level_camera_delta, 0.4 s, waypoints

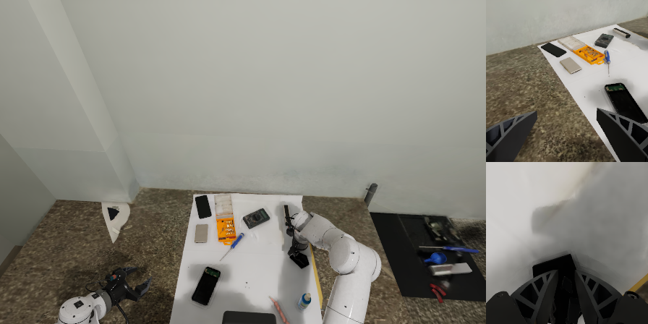R 282 1159 533, 0 100 0, 75 0 66, 19. L -362 978 361, 38 59 71, 88 1 -48, 80. Camera 1179, 1 71 70, 100 -2 0

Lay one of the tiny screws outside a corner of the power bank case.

R505459500501500500542
